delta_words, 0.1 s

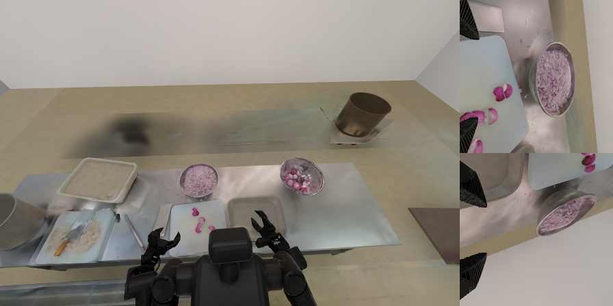R 161 1126 388, -50 29 82, 29 -83 47, 62. L -341 1105 295, 18 57 80, 98 1 -22, 95. Camera 1346, 0 78 62, 100 -1 0

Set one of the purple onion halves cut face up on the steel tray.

R left 49 down 21 near 16 tipaway 14 ccw 15 tipright 16 open 1
